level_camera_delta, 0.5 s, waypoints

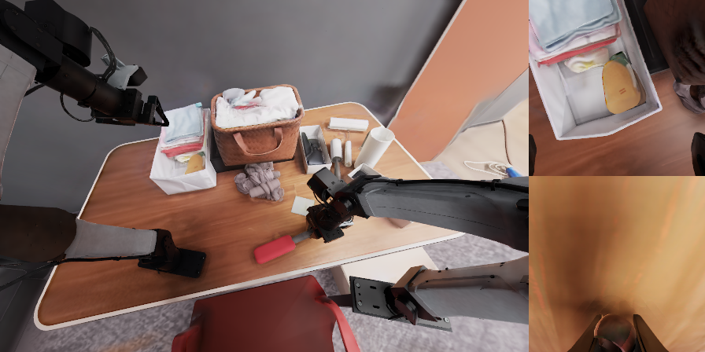R 102 560 175, -33 94 -6, 35 6 -94, 19. L -327 260 380, 7 89 46, 99 0 -15, 98. Camera 579, -7 81 58, 100 8 0

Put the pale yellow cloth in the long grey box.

R501495501501500500522 L500500500
